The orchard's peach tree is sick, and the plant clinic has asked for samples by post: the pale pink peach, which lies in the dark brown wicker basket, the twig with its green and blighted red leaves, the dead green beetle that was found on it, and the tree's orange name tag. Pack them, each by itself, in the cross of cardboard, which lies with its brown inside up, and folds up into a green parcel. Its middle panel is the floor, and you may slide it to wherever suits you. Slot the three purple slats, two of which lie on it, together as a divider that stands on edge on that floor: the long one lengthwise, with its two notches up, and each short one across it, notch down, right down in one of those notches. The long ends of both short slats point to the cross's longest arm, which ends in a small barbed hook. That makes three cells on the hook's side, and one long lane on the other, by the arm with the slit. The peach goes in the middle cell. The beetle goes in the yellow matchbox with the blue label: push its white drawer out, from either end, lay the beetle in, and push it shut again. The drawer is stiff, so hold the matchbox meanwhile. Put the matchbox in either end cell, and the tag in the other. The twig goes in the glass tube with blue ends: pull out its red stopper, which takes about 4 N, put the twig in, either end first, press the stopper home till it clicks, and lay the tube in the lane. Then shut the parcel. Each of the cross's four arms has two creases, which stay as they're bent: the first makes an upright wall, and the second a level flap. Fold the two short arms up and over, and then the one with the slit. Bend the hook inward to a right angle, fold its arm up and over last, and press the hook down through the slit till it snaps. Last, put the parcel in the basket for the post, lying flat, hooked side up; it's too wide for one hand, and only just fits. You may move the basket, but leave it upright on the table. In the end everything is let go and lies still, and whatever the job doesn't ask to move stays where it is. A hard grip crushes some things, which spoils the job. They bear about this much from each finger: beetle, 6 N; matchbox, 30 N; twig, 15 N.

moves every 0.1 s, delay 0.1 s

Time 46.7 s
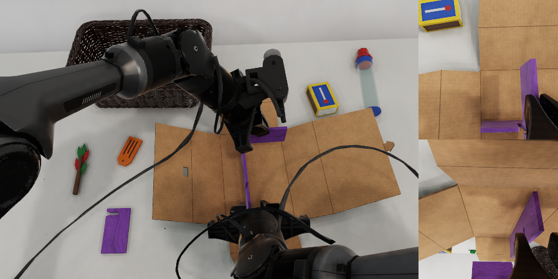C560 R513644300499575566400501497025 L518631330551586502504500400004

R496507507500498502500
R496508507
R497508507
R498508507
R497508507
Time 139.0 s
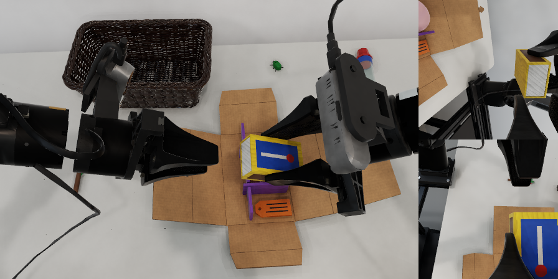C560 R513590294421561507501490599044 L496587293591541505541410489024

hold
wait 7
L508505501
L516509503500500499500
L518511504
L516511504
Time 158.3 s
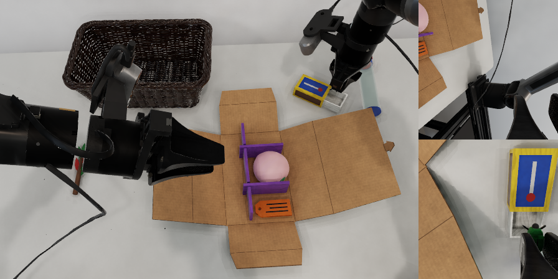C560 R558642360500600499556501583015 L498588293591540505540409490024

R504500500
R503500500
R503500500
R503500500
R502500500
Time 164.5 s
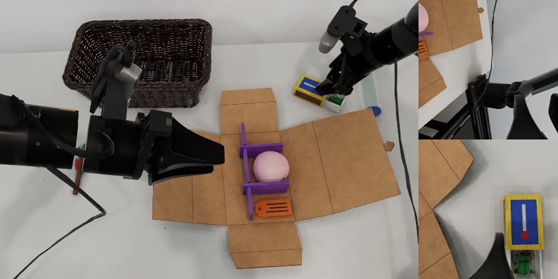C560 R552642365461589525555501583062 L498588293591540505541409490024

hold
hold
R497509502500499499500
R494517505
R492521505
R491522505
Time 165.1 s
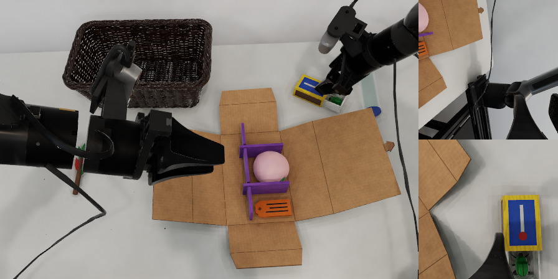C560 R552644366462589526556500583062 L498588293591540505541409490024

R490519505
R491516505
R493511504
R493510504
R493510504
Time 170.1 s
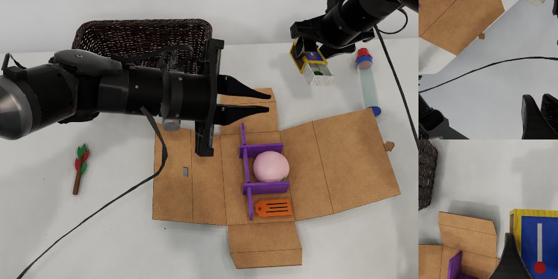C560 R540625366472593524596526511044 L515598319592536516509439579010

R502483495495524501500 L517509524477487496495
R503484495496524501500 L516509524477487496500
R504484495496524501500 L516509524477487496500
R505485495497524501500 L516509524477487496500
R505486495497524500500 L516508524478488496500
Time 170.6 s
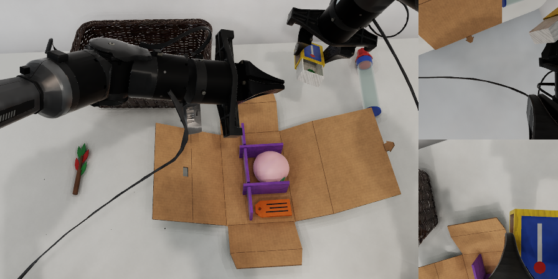C560 R540621363478595523593527476044 L521601329591537521492466594000

R504489497499517499500 L511507516485491497500
R505490497499515499500 L510507514487493498500
R505490498500514499500 L510507513488494499500
R505490498500513499500 L510506513487493498500
R505491499500511499500 L508506510490494499500
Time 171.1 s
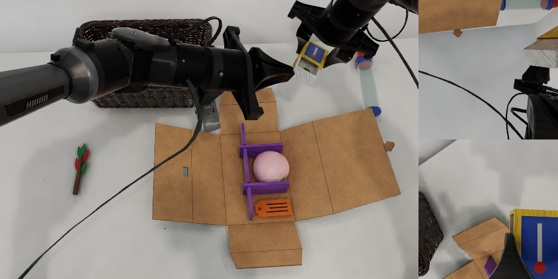C560 R541620361484596523584526453044 L526603336590537524479488597000

R506492497500513499500 L505505506494496500500
R506491496500517499500 L503504503497498500500
R506491496500516499500 L502503502
R507492495500517499500 L502503501
R508493494499518499500 L502503501
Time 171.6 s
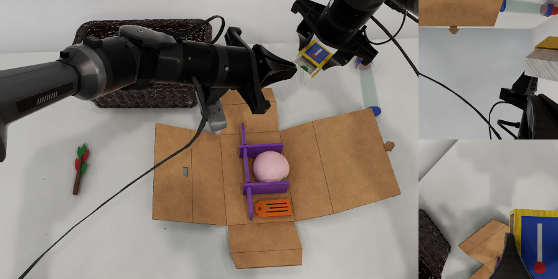C560 R541618359488596524573525436044 L527604337589538525475495597000

R507493495500516499500 L502502501
R506494497500510498500 L502502501
R505494499501504498500
R505495500
R504495501
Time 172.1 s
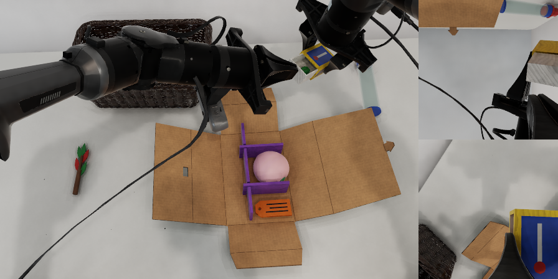C560 R542618357492597524563523426044 L527604338589538525475495597000

R504495501
R504496501
R502497500
R501498500
hold
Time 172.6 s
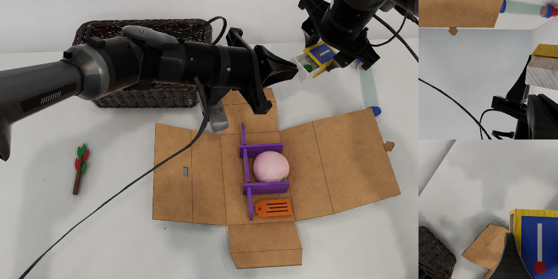C560 R543617357494597525563523426044 L527604338589538525475495597000

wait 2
L503504503
L506509506
L510511510
L512510513
L514507515
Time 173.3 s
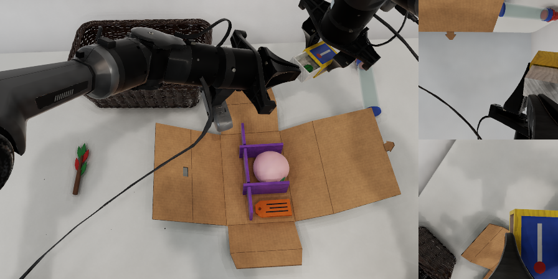C560 R544617357494597525563523426044 L530608340589539525475496597000

L513504514
L510503511
L508502510
L507502509
L506501509
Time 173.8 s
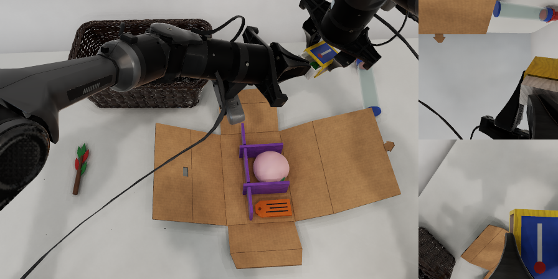C560 R544617357494597525563523426044 L534610345589539524475496597000

L504501507
L504500507
L504500508
L505501508
L503500506
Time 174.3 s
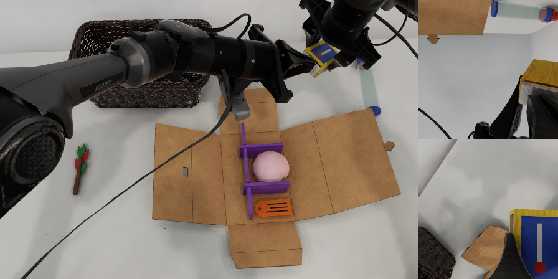C560 R544617357494597525563523426044 L537611347589539524475496597000

L502499504
L500499503
L500499503
L500498503
L499498503
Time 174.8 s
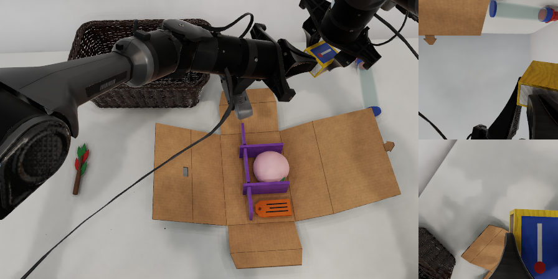C560 R544617357494597525563523426044 L537612348589539524475496597000

L499498502
L499499502
L499499502
hold
R497503498501493500500 L489495491501501501500
R494505497503486500500 L479491480
R495506497503486500500 L480492479
R494507499504483500500 L476495482504507504500
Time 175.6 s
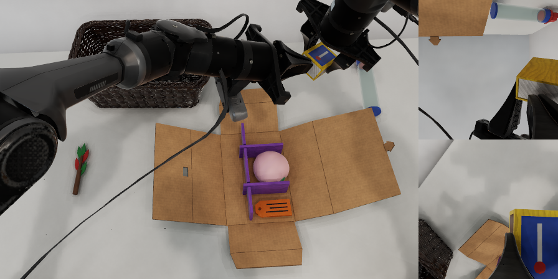C560 R542617356491596525568524431044 L534610345588540525475495597000

R494507498505480500500 L471499484507511508500
R492508497506476500500 L465502482510515512500
R493508498507476500500 L463504480511517514500
R494508499507476500500 L463506480511519515500
R495509499507476500500 L463507480511519515500
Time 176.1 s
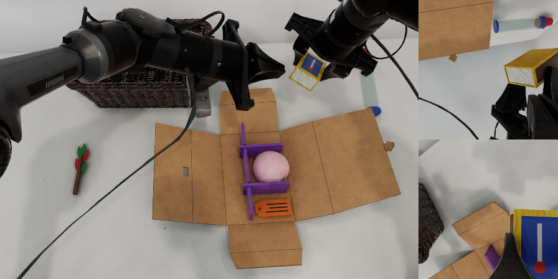C560 R538620353482595526585528456044 L522609341586548519490480597000

R495509498507476500500 L462507480511519515500
R495509498506476500500 L462506480511519515500
R494508498506476500500 L462506480511519516500
R494508497507476500500 L462507480510519516500
R495509497507476500500 L461507480510518516500
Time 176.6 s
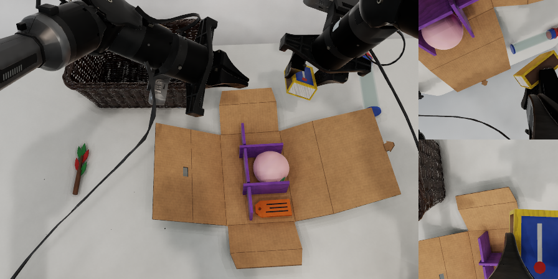C560 R534623351471593523594532489044 L507610337577563510518464591000

R495510497506476500500 L461506481510518515500
R495510497506477500500 L461506481510518515500
R495512497506477500500 L461507481510518516500
R496515495505477500500 L460508481510518516500
R496517495504476499500 L460508481510518516500
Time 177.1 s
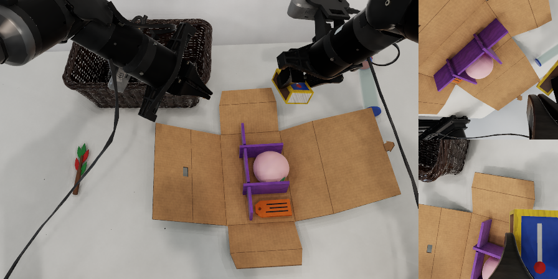C560 R530624348461590520591534525044 L492611333564576506546455577000

R496517494503476499500 L472506484506513511500
R495518492503476499500 L484505488502508506500
R495516493503476500500 L493504490499504503500
R494514494504476500500 L495504491498503502500
R494514494504476500500 L496504491497502501500
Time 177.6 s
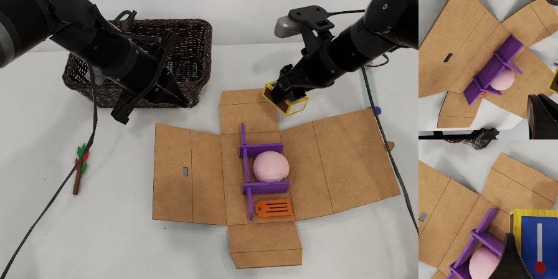C560 R527628345455588512577532556044 L485612331557582506559454566000

R494514494504475500500 L496503491497502501500
R495514494503475500500 L497502493
R495514494503476500500 L498501496
R495513493503476500500 L499501498
R494513493504476500500
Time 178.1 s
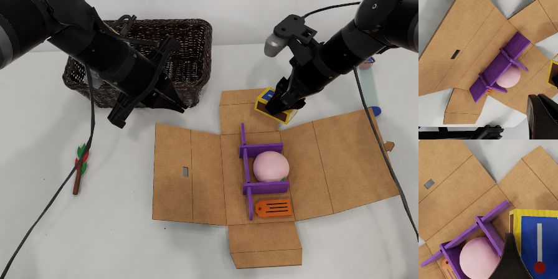C560 R523631343451587501552528580044 L484612328556583503561457566000

R494513493504476500500
R493514492503475500500
R495511494501483500500
R496511493501484500500
R497511493501484499500
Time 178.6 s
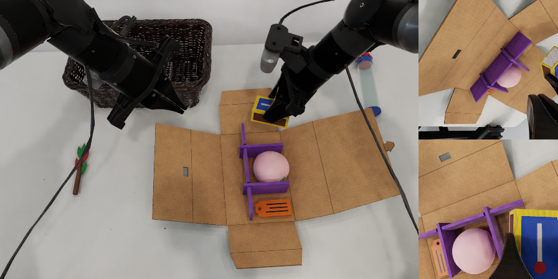C560 R521634341451587492526523594044 L484612328556583503561457566000

R497512494502484499500
R497513493502483499500
R497513493502483499500
R498513493502482498500
R499511494500488498500
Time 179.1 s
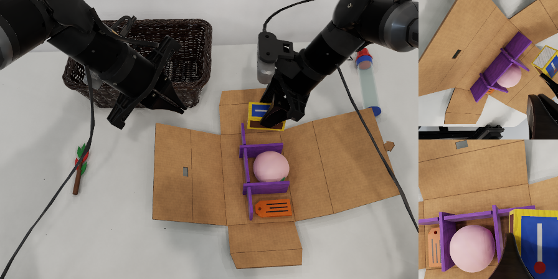C560 R519636339452587486506519598044 L484612328556583503561457566000

R502509495499493498500
R503508496499497498500
R503508497499498498500
R503508498499498498500
R504508498
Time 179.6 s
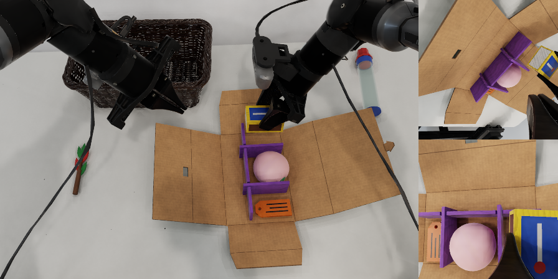C560 R518636338453587483499518598044 L484612328556583503561457566000

R503507498
R502505498
R501502499
hold
hold
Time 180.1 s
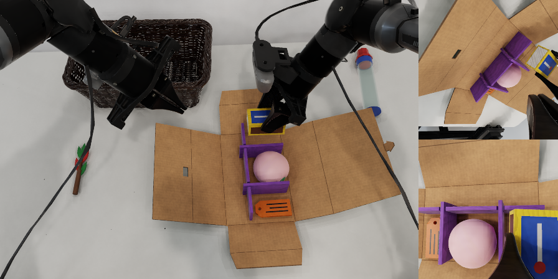C560 R519638338455587482498519598044 L484612328556583503561457566000

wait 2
R500511499
R500519499
R500521499
R499520500
R498517501
R498514501500501501500
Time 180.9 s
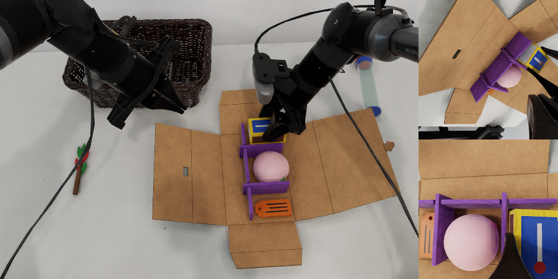C560 R520645337456588481496520598044 L484612328556583503561457566000

R498511501
R498510501
R497509502
R497510502
R498510502
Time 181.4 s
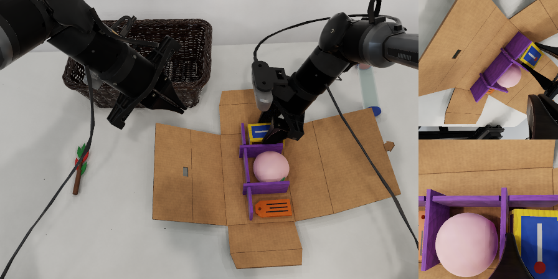C560 R520649336456588480496520598044 L484612328556583503561457566000

R498507501
R498504501
R498502501
R498501502
R498502501
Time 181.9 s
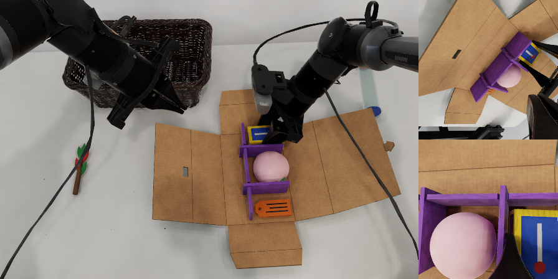C560 R520651336456588480496520598044 L484612328556583503561457566000

R498501501
hold
hold
hold
hold
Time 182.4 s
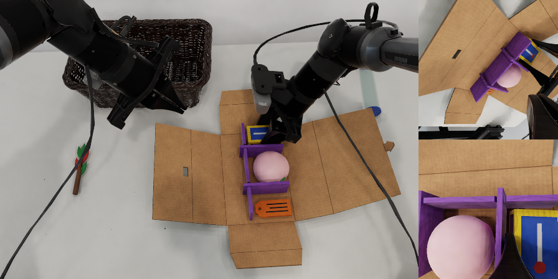C560 R519651337455587481497520598044 L484612328556583503561457566000

R500500500500500500514
R500500500500500500507
hold
hold
hold
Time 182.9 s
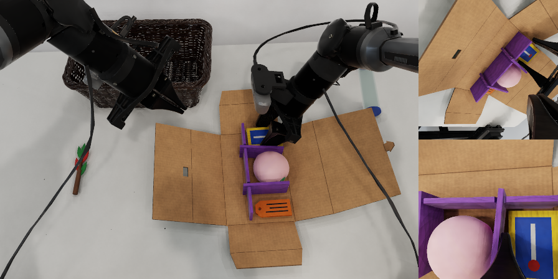C560 R519651337455587481497520598051 L484612328556583503561457566000

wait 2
R500483500
R500466500
R503455501500502500500
R506451503500504499500
R515465507500511497500
R524480511500517496500
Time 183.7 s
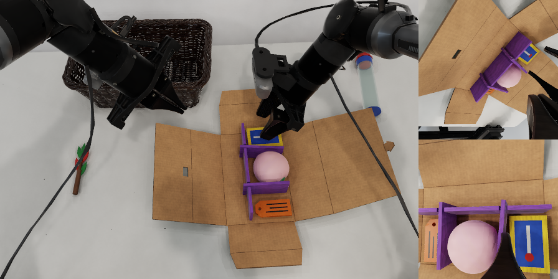C560 R519640337454587482500521598051 L484612328556583503561457566000

R531490515500522495500
R534495517500524494500
R534495518501524494500
R534494518501524494500
R534494518501524494500
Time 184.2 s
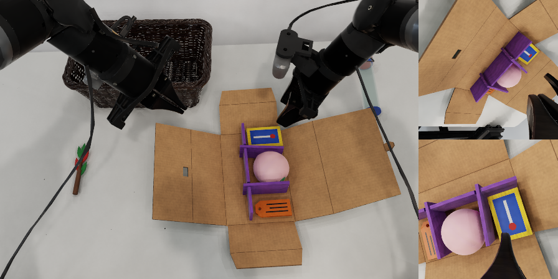C560 R529637342456590493530522593051 L484612328556583503561457566000

R534494518501525494500
R534494518501525494500
R534494518501525494500
R535494518501525494500
R535494518501525494500
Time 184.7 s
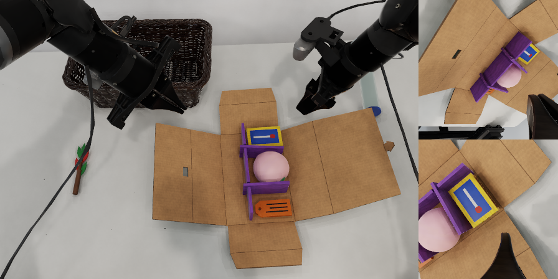C560 R541637348463593505560520577051 L484612328556583503561457566000

R535493518501525493500
R535493517501525493500
R535492517502525494500
R536492518502525494500
R536491519502525494500
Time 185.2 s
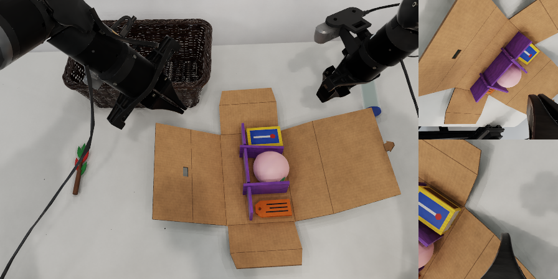C560 R552637354474596513584516552051 L484612328556583503561457566000

R536491519502525494500
R536490521503525494500
R536490521503525494500
R526492516503517495500
R524494515502515495500
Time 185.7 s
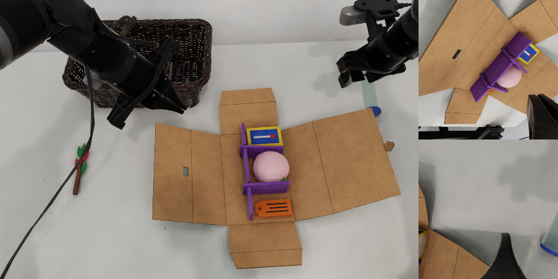C560 R564636359486597519597509522051 L484612328556583503561457566000

R523495514501514495500
R524495513501515496500
R520496509501511497500
R518497507501510497500
R516497507500508497500
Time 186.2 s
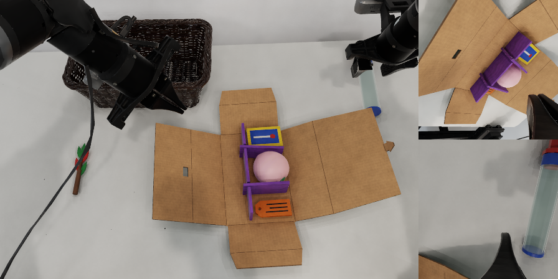C560 R571635363494597522600505505051 L484612328556583503561457566000

R516496507500509497500
R516496506500508497500
R516496506500508497500
R516496506501508497500
R515496506501507497500
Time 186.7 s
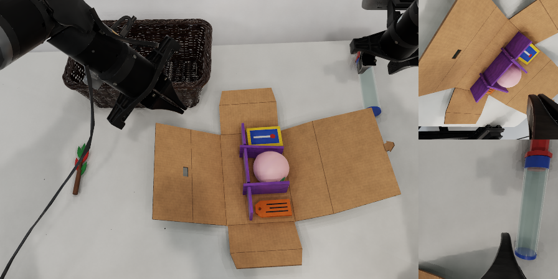C560 R574635365498598521600503495051 L484612328556583503561457566000

R512496505501505497500
R509496504501503497500
R508496503
R507496502
R506496502
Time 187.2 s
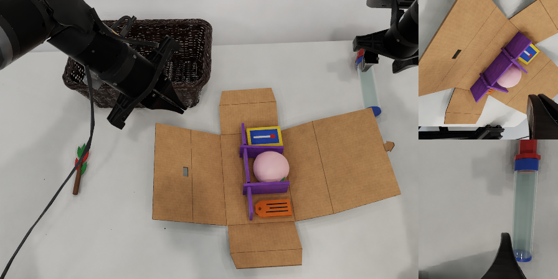C560 R576635366501598522599502490051 L484612328556583503561457566000

R505497502
R504498501
R503499501
hold
hold
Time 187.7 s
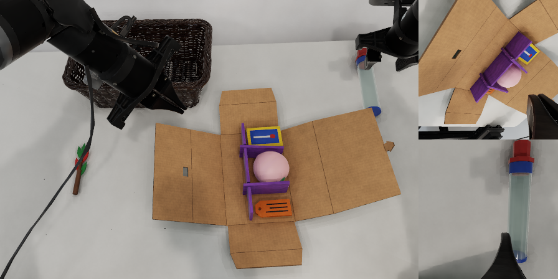C560 R577634366502597522599500490051 L484612328556583503561457566000

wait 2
R500514504
R501529508
R501526508
R501526509
R501526509501501501500
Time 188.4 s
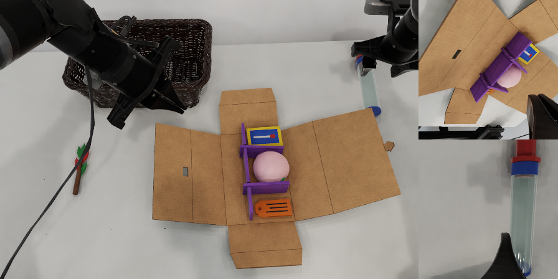C560 R578641368502598521599500489051 L484612328556583503561457566000

R501526508
R501523507
R500518508
R500514507
R499510506
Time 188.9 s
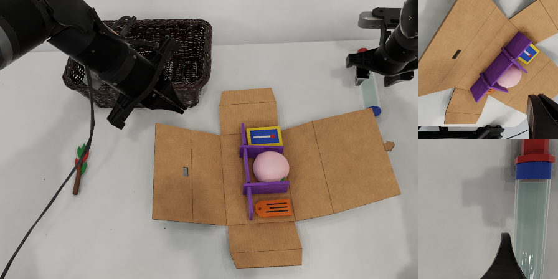C560 R578651369502598520599500489051 L484612328556583503561457566000

R499507506
R499506506
R499507507
R499508507
R499508506
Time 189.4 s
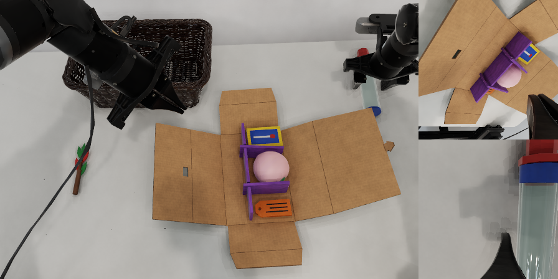C560 R578655370502598520599500489051 L484612328556583503561457566000

R499505505
R499501505
R500499504
R500499504
R499499504
R499499504
R499499503
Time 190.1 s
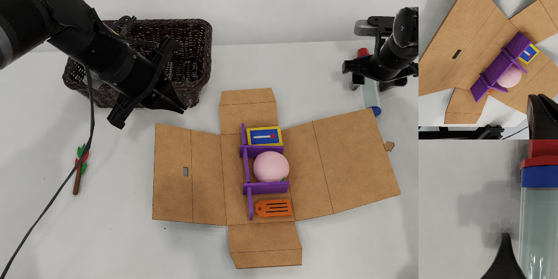C560 R579657371502598521599500489051 L484612328556583503561457566000

R499500502
hold
hold
R499500499500500500492
R499500499500500500492
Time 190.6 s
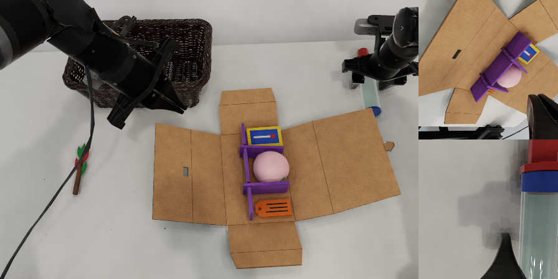C560 R578656372502598522599500489049 L484612328556583503561457566000

R499500499500500500485
R499500499500500500485
R499500499500500500485
R499500499500500500491
R499500499500500500492
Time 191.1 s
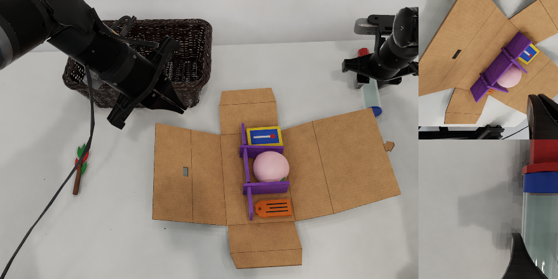C560 R578656372502598522599500489032 L484612328556583503561457566000

R500500499500500500492
hold
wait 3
R500486499 L511498495503504496512
R500471498 L521497489505508492512
R500467498 L523496489505508491506
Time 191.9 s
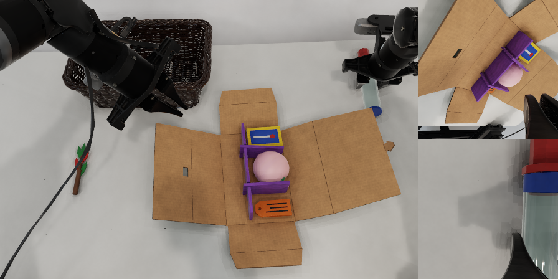C560 R578656372502598522599500488032 L485613327557582502562456565009

R503458497503499499490 L526495490506508490507
R506453496507499499490 L527494490506508490506
R508451493508499498490 L528494489507509490500
R509453488509498498490 L528493489507509489513
R509454485509497497490 L527493489507509489513
